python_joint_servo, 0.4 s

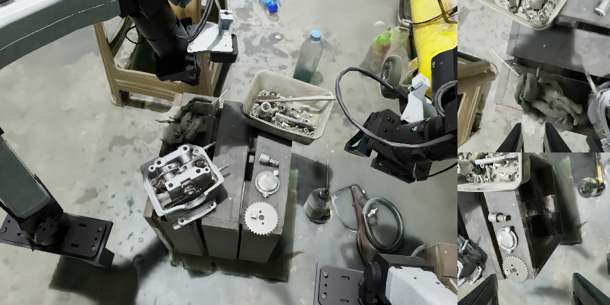R joints 6 60 58 -72 -20 22, 193 -231 172, 22 37 -90, -18 -89 -41, 55. L joints -35 98 92 -69 6 39, 291 82 178, 15 -24 -96, -96 -28 -8, 17. Camera -106 -61 701, 44 9 -90, 19 -98 0
right.servo_j([0.107, 1.049, 1.019, -1.255, -0.354, 0.383])
right.gripper.move(0.055)
left.servo_j([-0.615, 1.705, 1.606, -1.203, 0.109, 0.673])
left.gripper.move(0.017)

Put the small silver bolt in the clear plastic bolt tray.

left.servo_j([-0.566, 1.626, 1.581, -1.251, 0.139, 0.659])
